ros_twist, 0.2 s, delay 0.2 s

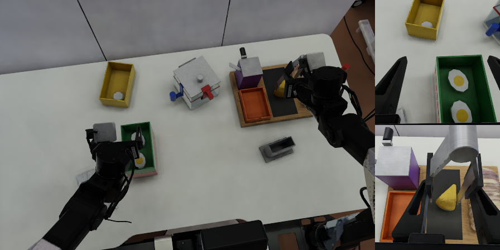R 436 -286 170, 85 1 -52, 2 -100 1, 46. L 335 202 173, 86 -8 -50, -7 -100 5, 97. Camera 71 65 922, 32 -5 -95, -15 -99 0

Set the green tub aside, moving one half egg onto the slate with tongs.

right_twist: {linear: {x: 0.000, y: 0.000, z: 0.000}, angular: {x: 0.00, y: 0.00, z: 0.00}}
right_gripper: {position: 0.043}
left_twist: {linear: {x: -0.126, y: -0.041, z: -0.045}, angular: {x: 0.08, y: -0.09, z: 0.07}}
left_gripper: {position: 0.097}
